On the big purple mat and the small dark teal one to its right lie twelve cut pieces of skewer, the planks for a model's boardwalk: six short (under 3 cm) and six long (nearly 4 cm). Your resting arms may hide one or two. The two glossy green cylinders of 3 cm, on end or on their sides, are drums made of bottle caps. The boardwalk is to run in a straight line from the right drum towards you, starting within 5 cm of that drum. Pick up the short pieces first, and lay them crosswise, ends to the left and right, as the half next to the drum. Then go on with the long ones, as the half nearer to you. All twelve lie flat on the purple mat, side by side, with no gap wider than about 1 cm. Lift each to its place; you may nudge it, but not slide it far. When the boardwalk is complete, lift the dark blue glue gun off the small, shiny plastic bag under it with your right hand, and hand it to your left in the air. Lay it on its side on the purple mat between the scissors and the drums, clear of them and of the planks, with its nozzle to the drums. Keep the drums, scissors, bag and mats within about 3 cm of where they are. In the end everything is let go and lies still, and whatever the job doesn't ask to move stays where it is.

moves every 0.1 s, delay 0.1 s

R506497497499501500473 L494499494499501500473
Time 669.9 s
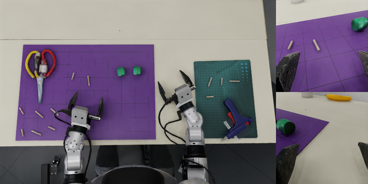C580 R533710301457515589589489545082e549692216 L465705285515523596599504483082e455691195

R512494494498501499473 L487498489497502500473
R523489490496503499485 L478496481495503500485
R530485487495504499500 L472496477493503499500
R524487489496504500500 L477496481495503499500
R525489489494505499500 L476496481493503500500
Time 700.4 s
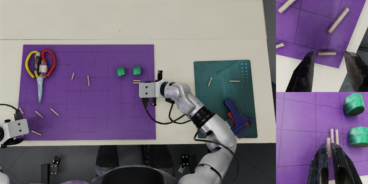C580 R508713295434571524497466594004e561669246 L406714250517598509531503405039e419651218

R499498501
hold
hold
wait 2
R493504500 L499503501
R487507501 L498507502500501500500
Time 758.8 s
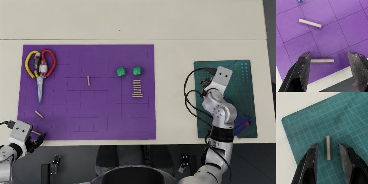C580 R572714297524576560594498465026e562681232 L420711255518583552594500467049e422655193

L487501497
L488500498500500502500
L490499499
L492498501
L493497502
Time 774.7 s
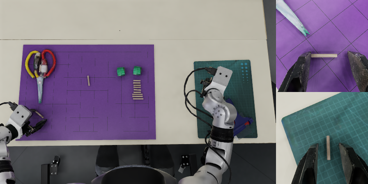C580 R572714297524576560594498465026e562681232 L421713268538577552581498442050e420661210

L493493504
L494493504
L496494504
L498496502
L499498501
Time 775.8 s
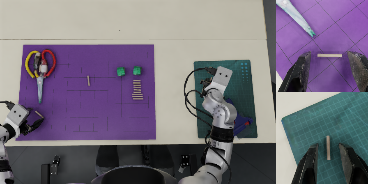C580 R572714297524576560594498465026e562681232 L419711269537576554582501443050e420661210

L501511498499502500500
L501507499
L501506498
L501505497
L502504498
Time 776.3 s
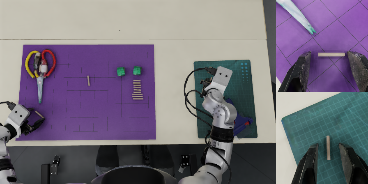C580 R572714297524576560594498465026e562681232 L419714269537576554582501443050e421663211

L502503499
L502503499
L502502499499500500474
L501502499499500500474
L501502499499500500485
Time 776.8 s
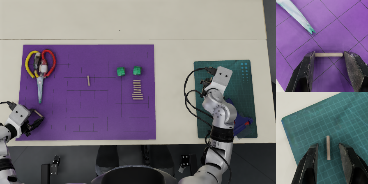C580 R572714297524576560594498465026e562681232 L419714269537576554582501442038e421663212

L500502498499500500488
L500501498499500500488
L500501499499500500488
L500499499
L500497499
L500493499
L500489499
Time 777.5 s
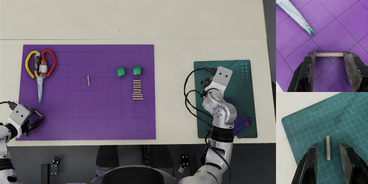C580 R572714297524576560594498465026e562681232 L419714269537577552581501442036e421663211

L503487502502499500490
L506485506504498499490
L512483509504497499490
L515480510504496499490
L521479510504496499490
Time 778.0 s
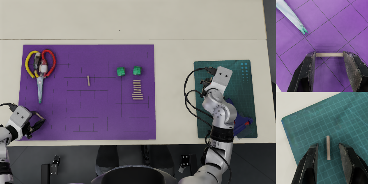C580 R572714297524576560594498465026e562681232 L422711267536578552583498444036e420659208

L523478511505495499490
L527480512505495499490
L529481513506494499490
L532484513505494499490
L533486511505493499490
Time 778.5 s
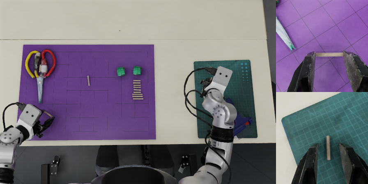C580 R572714297524576560594498465026e562681232 L432706269532576556587499451036e419653204

L533488510504493499490
L532490508504493499490
L531492508504494499490
L531492507504494499490
L529495505503494499490
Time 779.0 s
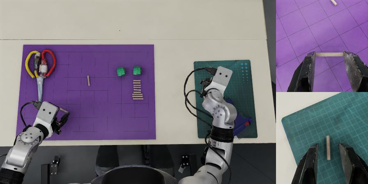C580 R572714297524576560594498465026e562681232 L445703272527573562592501460036e420654204

L528496503502495499490
L527497503502495499490
L527498503501495499490e502518509
L526499502501495498490
L525499501500495499490
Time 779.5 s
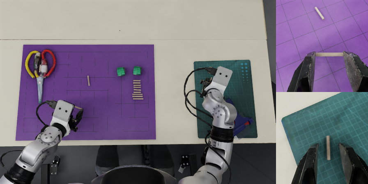C580 R572714297524576560594498465026e562681232 L457701275522571567595501468036e420660207

L523500500500495500490
L524500500501496499490
L524501500501496499490
L524500501501496500490
L524499501501496500490
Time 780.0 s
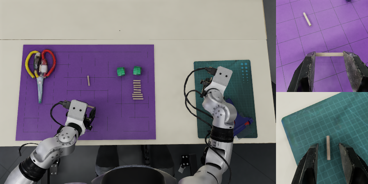C580 R572714297524576560594498465026e562681232 L467701277517570570597500476036e424669214

L524501500501496500490
L525501501501495499490
L526500502501495500490
L528501502502495500490
L530502502502494500490
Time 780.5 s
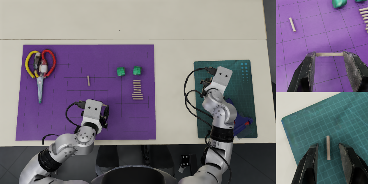C580 R572714297524576560594498465026e562681232 L477702278513569571598500483036e431678221

L531503503502493500490
L532502505503492501490
L533503504503492501490
L534503505503491501490
L532506505503492501490
